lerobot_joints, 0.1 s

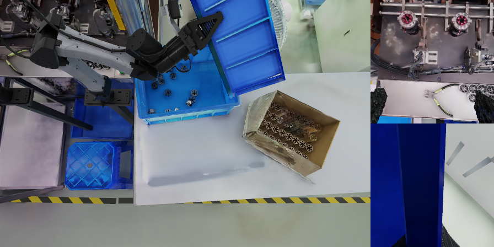R joints -95 81 55 61 -25 -36, 36 -637 471, 35 -77 53, -72 14 68, 12. L joints 13 77 99 -84 5 11, 276 273 320, 48 1 -88, 1 -100 -1, 94. Camera -298 -542 851, 20 -4 -98, -1 -100 4
{"right_j1.pos": -94.6, "right_j2.pos": 80.6, "right_j3.pos": 55.2, "right_j4.pos": 61.3, "right_j5.pos": -24.8, "right_j6.pos": -36.2, "right_grip.pos": 13, "left_j1.pos": 13.0, "left_j2.pos": 76.8, "left_j3.pos": 99.2, "left_j4.pos": -83.7, "left_j5.pos": 5.4, "left_j6.pos": 10.9, "left_grip.pos": 100}

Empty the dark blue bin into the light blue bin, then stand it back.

{"right_j1.pos": -95.0, "right_j2.pos": 75.4, "right_j3.pos": 59.0, "right_j4.pos": 47.1, "right_j5.pos": -27.2, "right_j6.pos": -40.9, "right_grip.pos": 0, "left_j1.pos": 13.0, "left_j2.pos": 76.8, "left_j3.pos": 99.2, "left_j4.pos": -83.7, "left_j5.pos": 5.4, "left_j6.pos": 10.9, "left_grip.pos": 100}
